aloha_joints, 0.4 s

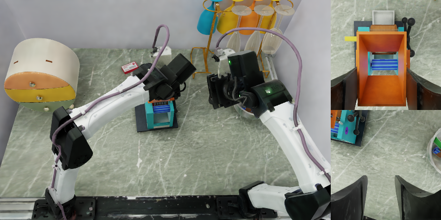R joints 22 71 79 -55 1 0, 285 -190 273, 64 25 -73, 37 -93 0, 39. L joints -53 115 115 -62 -38 -50, 348 -12 223, 72 6 -69, 11 -99 3, 60. Camera -180 3 960, 52 -4 -85, -2 -100 3
[-0.933, 2.008, 2.014, -1.076, -0.664, -0.867, 0.69, 0.392, 1.243, 1.387, -0.967, 0.009, 0.004, 0.44]

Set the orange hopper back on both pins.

[-0.950, 2.030, 1.980, -1.050, -0.712, -0.892, 0.22, 0.392, 1.243, 1.387, -0.967, 0.009, 0.004, 0.44]
